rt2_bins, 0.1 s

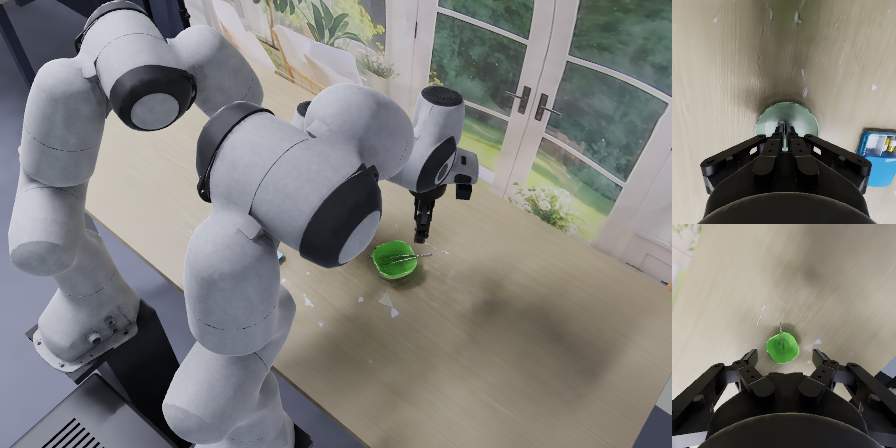R 501 -230 176, 0 1 -100, -85 -52 0, 85. L 485 29 26, 2 0 -100, -100 -7 -2, 3. Camera -221 -588 1122, 50 40 -77, 62 -78 0

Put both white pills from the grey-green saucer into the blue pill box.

0 128 128 128 128 128 128 0 128 128 132 128 128 128 246
